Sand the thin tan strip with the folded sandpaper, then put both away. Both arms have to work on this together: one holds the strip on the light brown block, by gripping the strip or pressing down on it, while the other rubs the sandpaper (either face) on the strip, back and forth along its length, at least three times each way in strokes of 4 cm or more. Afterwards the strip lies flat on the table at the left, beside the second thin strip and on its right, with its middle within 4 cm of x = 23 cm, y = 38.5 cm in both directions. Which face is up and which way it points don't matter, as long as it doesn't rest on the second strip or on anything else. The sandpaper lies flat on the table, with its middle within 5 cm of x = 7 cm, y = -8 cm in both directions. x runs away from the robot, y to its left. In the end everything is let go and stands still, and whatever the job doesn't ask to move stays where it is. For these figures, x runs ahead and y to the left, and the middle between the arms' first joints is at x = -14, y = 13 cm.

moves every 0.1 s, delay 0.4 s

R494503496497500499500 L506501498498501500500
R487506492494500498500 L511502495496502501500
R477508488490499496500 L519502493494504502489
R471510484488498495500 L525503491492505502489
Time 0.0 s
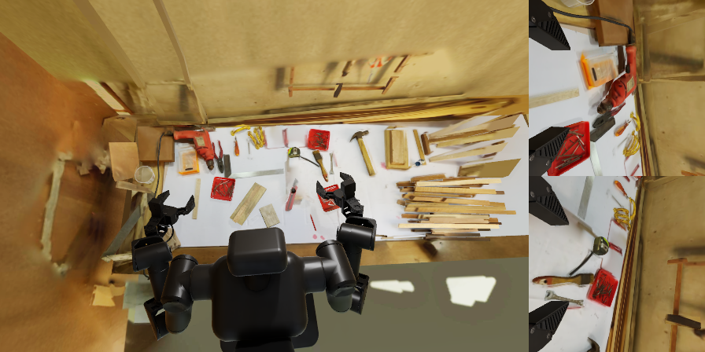C573 R568776336471557577594500535108e573765211 L403782319517558580598499480108e410764191

R477503491493498496500 L519501494495504502491
R478506490497497497494 L519500494495504502488e485497508
R487506492497498498494 L512502495496502501492
R492502495494500499495e548480515 L505498500500502501494
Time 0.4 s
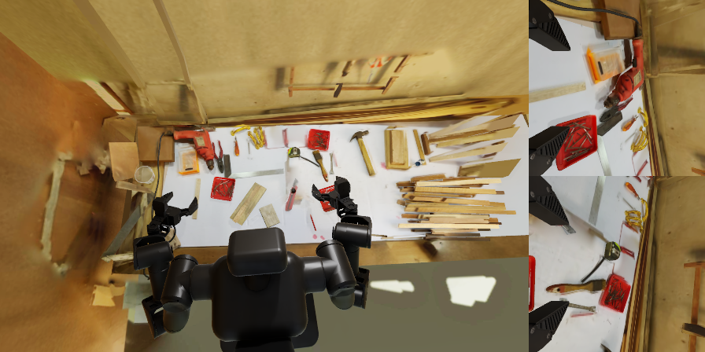C573 R561781330474569568594501534108e576765214 L409784315519566573597499477101e407764193

R488504492489501497500e568473543 L511502496497502501500
R492501491489502496500e569470543 L512503495495502501500
R483498481485502495500e579458552 L519500495495504502493
R475497473481502493500e589442561 L522502492493505503493
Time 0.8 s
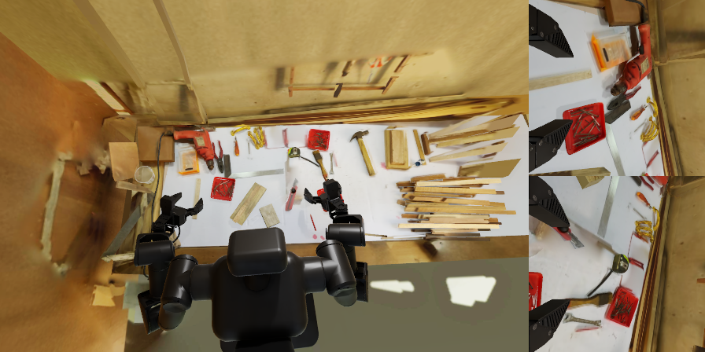C573 R554784328473571565593500538102e580765218 L414784314520569570596499473090e403763196

R481495471482503494500e582441557 L519501494495505502494
R481503460475505492495e574437568 L514502494494503503490e457478520
R481510454470506490495e562436578 L515503493492502504492e451473529
R492513458473506489500e546444568 L513501493493502504494e458475526
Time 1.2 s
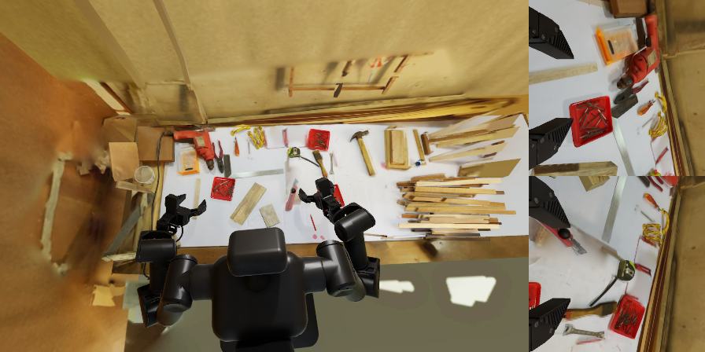C573 R547787329474574562591498540102e592759226 L421786311522575562595498468085e399763200

R495518460473505486495e529453568 L517501490491503504491e462477533
R487516468478502487500e505474563 L521503488490504505492e458468535
R484507485489499494500 L516503492492503504494e465468526
R478504489491498496500 L515507491492504504490
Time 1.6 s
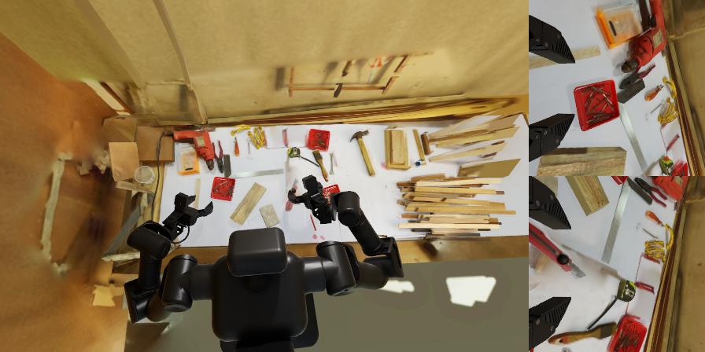C573 R536786320477585548592503539097e606748242 L428787309522579556593499464076e387757207

R473505485488500495500e488484548 L521507489492505503492
R476503488492499497500 L516505492494504502494e478468524
R482502491493498495495 L516505492494503503491e482470529
R475504485488499495495 L521505490493504505492
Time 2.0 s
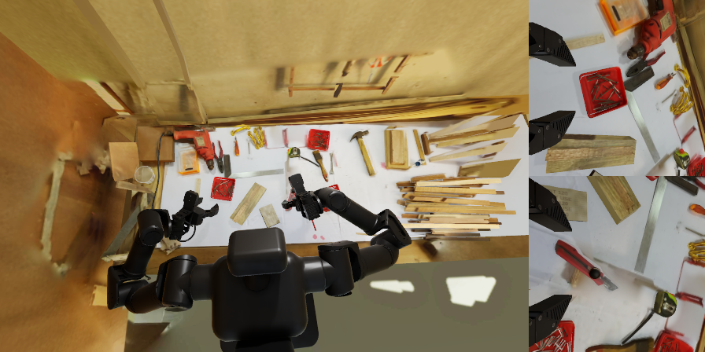C573 R531791310490596526593500536094e609738262 L435788305520586546592500460067e374746218

R481502491492498496500 L517505492494504503494
R480503491492498495500 L518505494495504503490
R475507485488500494500e470484539 L522506491493504504492
R481505491493499496500 L520504493495504502494
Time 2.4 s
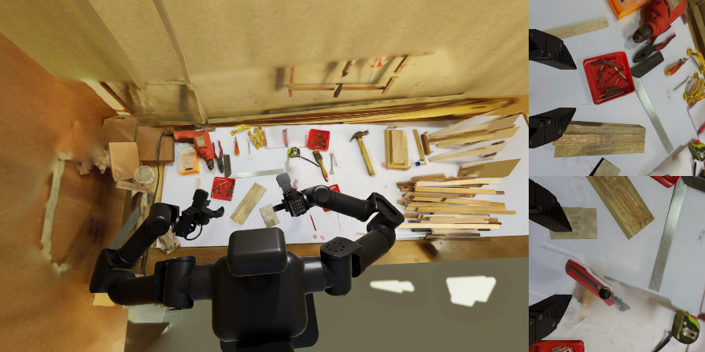C573 R521793303495599510593501537091e603733278 L443790301519591536590499456057e368737229

R484510493493499496495 L519506494496504503492
R481516488488499495495 L522508491494504504493e511503531
R485512491491499496500e476493519 L519507492495503502495e505495525
R490513496494499497495e482490516 L511506496498502502494
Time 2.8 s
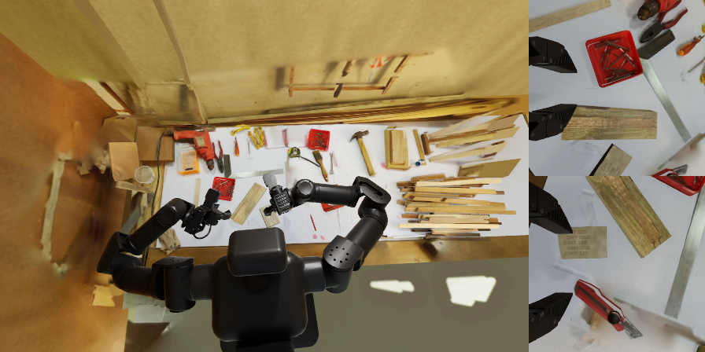C573 R513795298501600498592500538090e593728291 L450792298517594528587499451048e370739241

R493515498494500497500 L512508495498502502495
R493516496493500497500 L514508494497502501500
R494513496494500497500e484493511 L511506496e502494514
R495510496496499498500e486488512 L507504498499501501500e498488514
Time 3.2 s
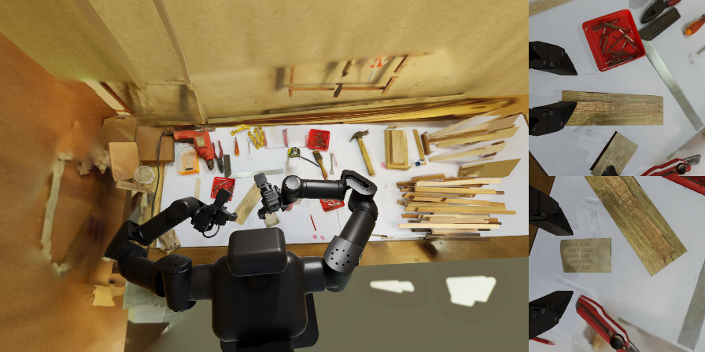C573 R507800295506599485592501539084e584727298 L456795295513597522585500448041e374740250

R498507500498499498500 L504503498
R498506499498500498500 L505503497499501501500
R497506498497500499500e489490508 L505503498e500493509
R497506498497500499500e489487509 L505503499e499489511
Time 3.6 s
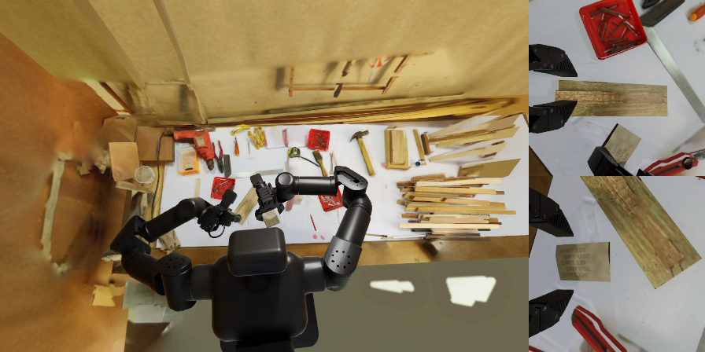C573 R504805293509597477592501539082e578725301 L461797294513597519584500446038e376741254

R500506502499499498500 L502502499499500501500
R498506500498499498500 L504502497
R498503498 L503501499
Re497495503 Le499495504
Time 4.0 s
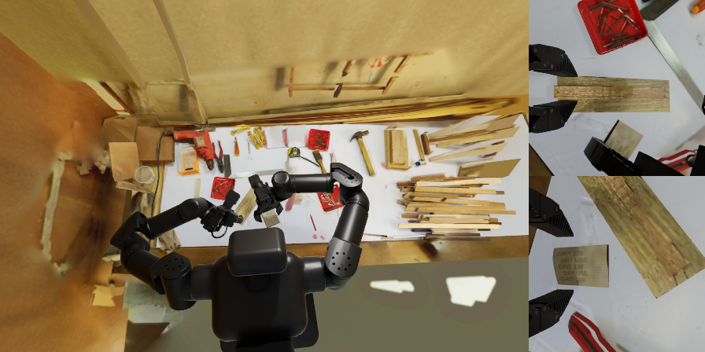C573 R503808292511596473592501539082e575723304 L463799293512598518584500446038e376739257

Re499494502 Le499494504
hold
hold
hold
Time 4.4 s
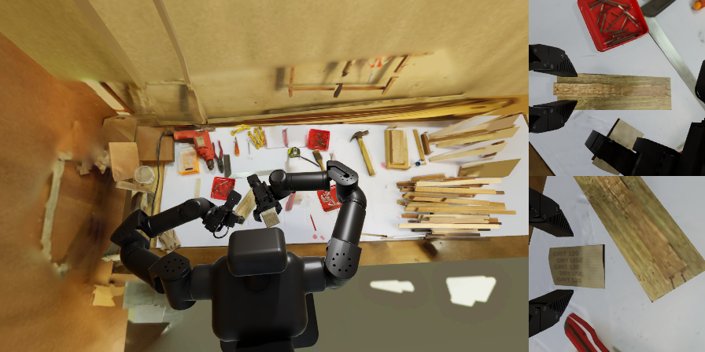C573 R503809292512595471592500539082e572721305 L464799292512598517584499446038e376737259

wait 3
R500503501 L500503500500501500500
R501505501 L500506499
R501505501 L499506498
R501506500 L500503498e498492505
R501507500e497494503 Le497489506
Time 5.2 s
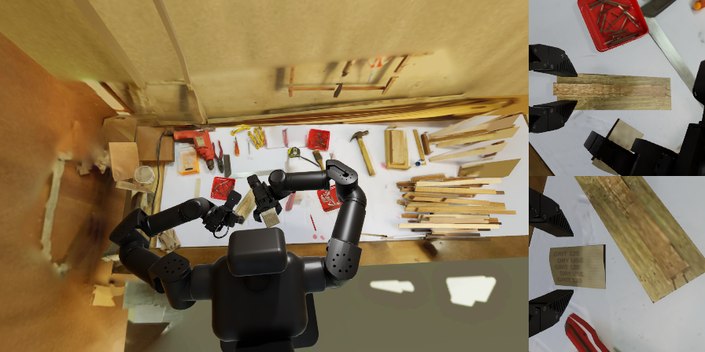C573 R503809292512595471592500539082e572721306 L464799292512598517584499445038e376736259

R502506500e498492503
R503504503
R502506502
R501505501
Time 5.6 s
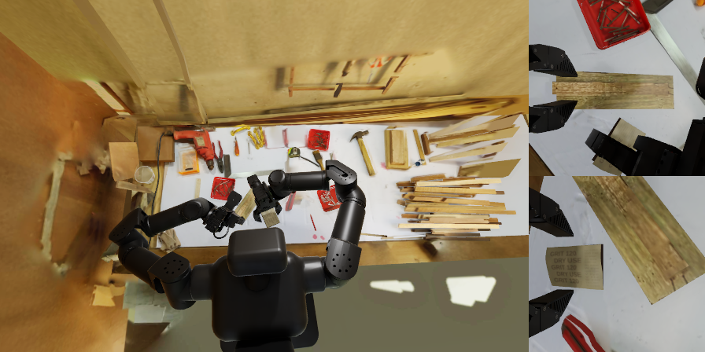C573 R502812291512595471592501539082e571721306 L464801292512598517584499445038e375735260

R501504500 Le498491505
R501503500 Le498489506
R501504500
R501504500
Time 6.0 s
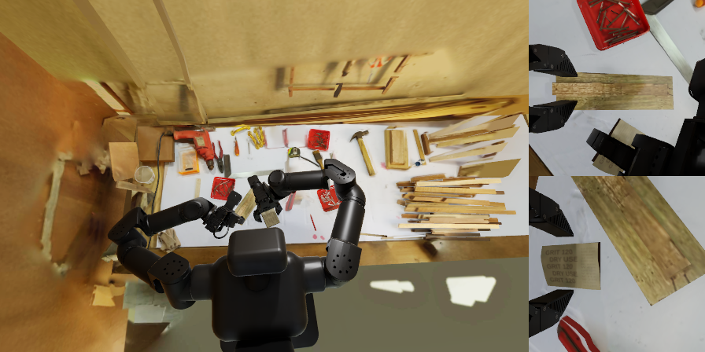C573 R503813292512595471592500539082e570720306 L464801292512598517584499445038e375734260

R501504500e498496502
R501503500e498496502
R500500500
hold
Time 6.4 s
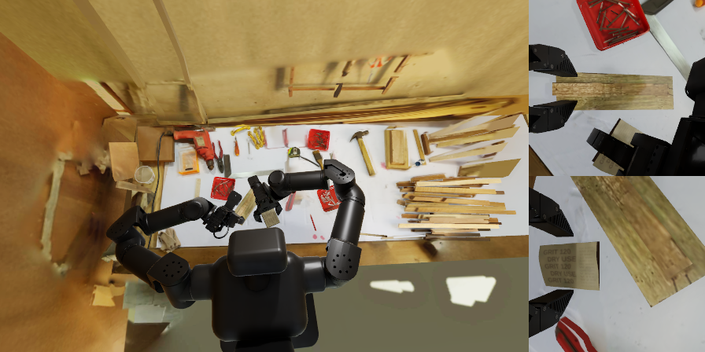C573 R503814292512595471592500539082e570720306 L464801292512598517583500445038e375732261

hold
hold
R501496500
R501492500
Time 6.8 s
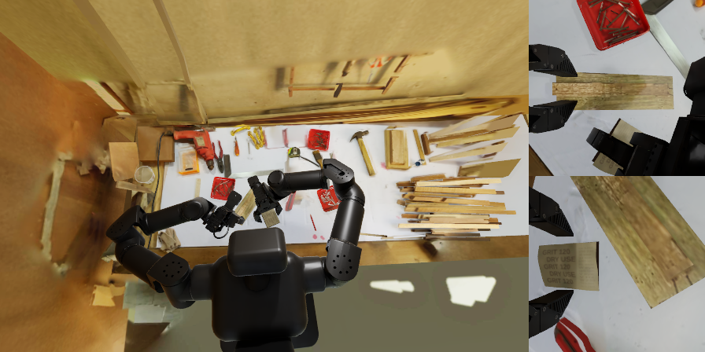C573 R503814292512595471592500539082e570719307 L464801292512598517583500445038e375732261

R500494501500500500466
R500497502500500500466
R501499502500500500473
R501500502500500500489
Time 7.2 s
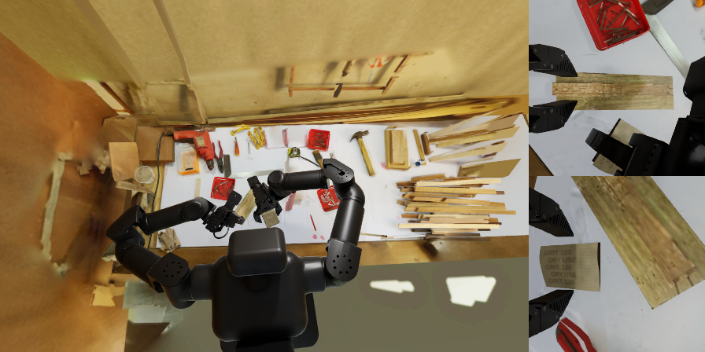C573 R503813291513595471592500540082e570718307 L464801292512598517583500445038e375731261

R500500502500500500489
R500500501501500500489
R500494501501504500490
R500488501500508500490
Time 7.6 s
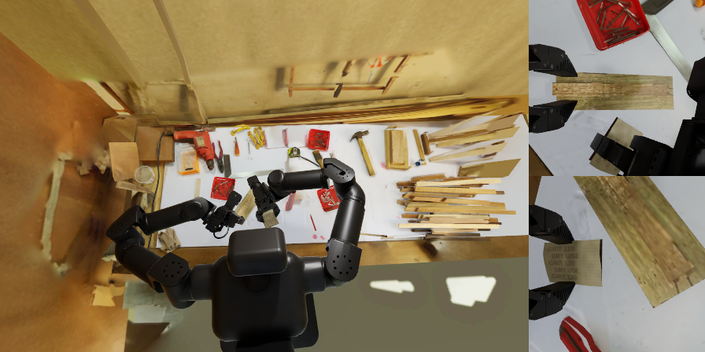C573 R503812291513595471592500540059e570718307 L464801292512598517583500445038e375731261

R500491502500506500490
R500492501500505500490
R500491500500506500490 Le499492504
R500491501500506501490 Le498491504
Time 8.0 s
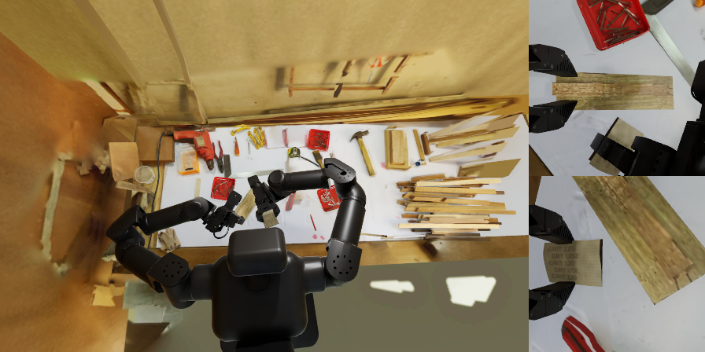C573 R503810292511595470594500535059e571717307 L464801292512598517583500445038e375731262

R500492501500505500490
R500493500500505500490
R500493500501504500490
R501493501500504500490
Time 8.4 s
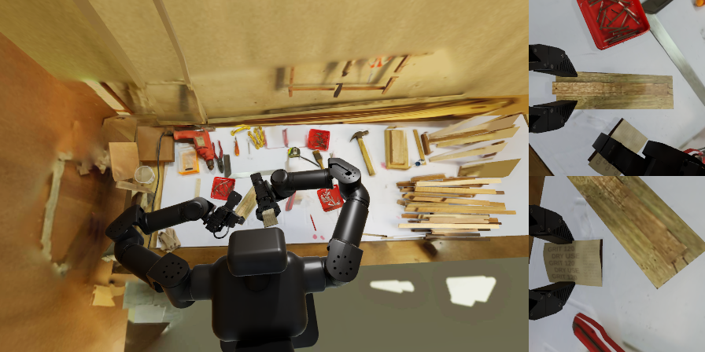C573 R503807292509595470596500528059e574716306 L464801292512598517583500445038e374730262

R500495501500503500490
R500498501
Le499494503
Le499495502
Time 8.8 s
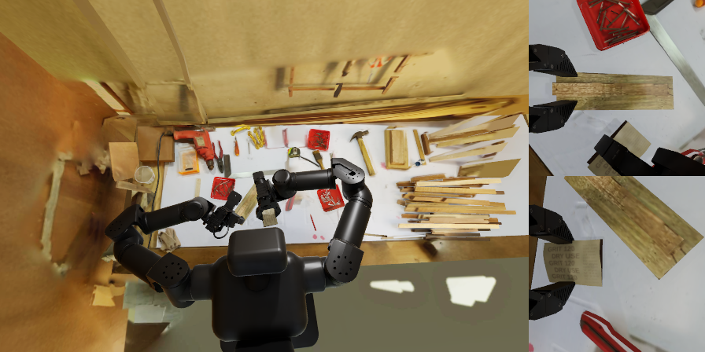C573 R503804291507595469598500522059e576715306 L464801292512598517583500445038e374729262

hold
hold
hold
hold
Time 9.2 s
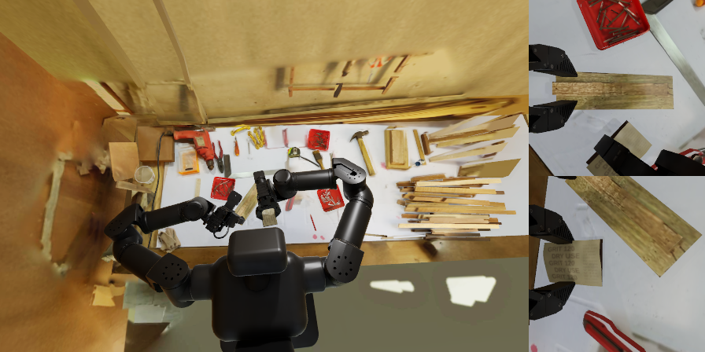C573 R502804292506595469598500521059e577715306 L464801292512598517583499445038e374728263

L500503500
L500505500500501500500
L500506499
L500505499
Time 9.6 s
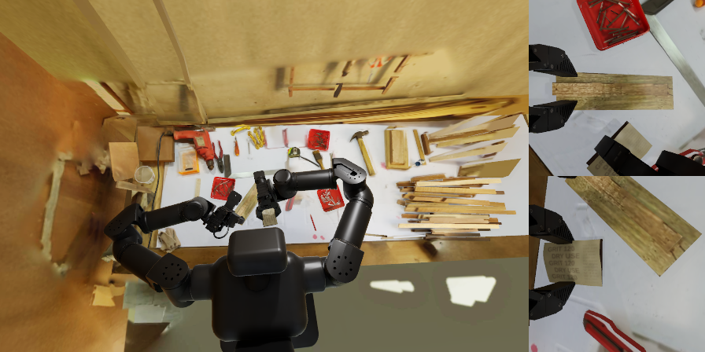C573 R503804292507595469598500520059e577715306 L464801292512598517583500445038e374728263

L501504499
L501503500
L501503499
L500503499
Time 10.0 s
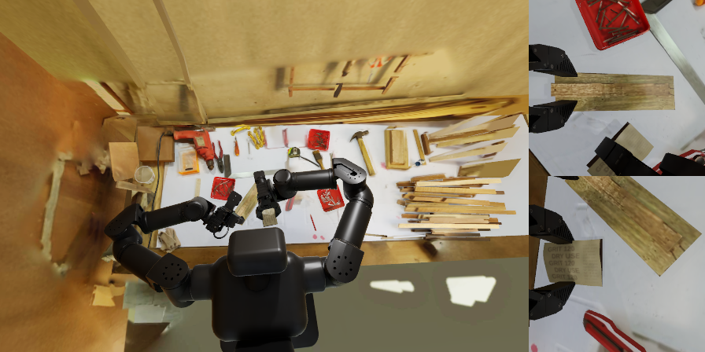C573 R503804292507595469598500520059e577715306 L464802292512598517583500444038e374729263

L500504499e500496503
L500504500e500496504
L500500500
hold
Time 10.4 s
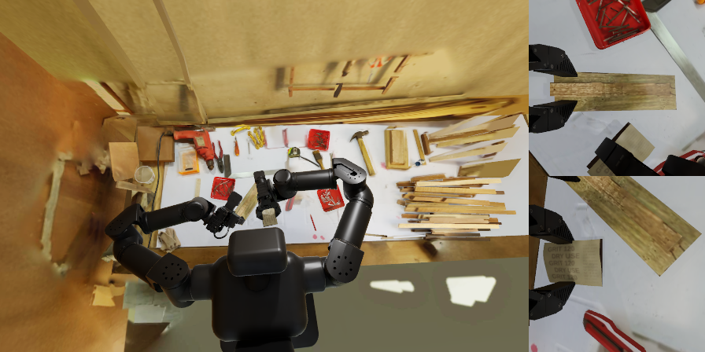C573 R503804292507595469598500520059e577715306 L464803292512598517583500444038e374729263

hold
hold
R500494500500504500490 L501501500500500500471
R499489500500507500490 L501500500500500500471
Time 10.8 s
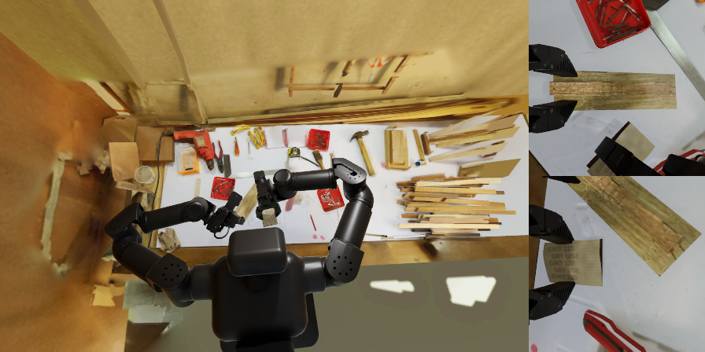C573 R503804292507595469598500520059e577715306 L464803292512598517583500444038e374728264

R494485503500512500490 L499501501500500500478
R489484506500516500490 L497502502501500500488
R482489511500517501490 L497502502501500500488
R477495513500517501490e494515499 L497502502500499501488
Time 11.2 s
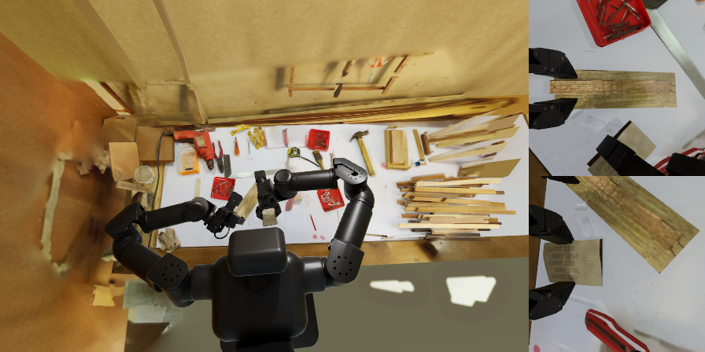C573 R502802292505595469599500515059e578714305 L465803291513598517583499444021e374728264

R473499514500517500490e488522499 L497502502
R471501512499517501490 L497502502
R470500513499517501490 L497502502
R471500513499517500490e482521499 L497502502
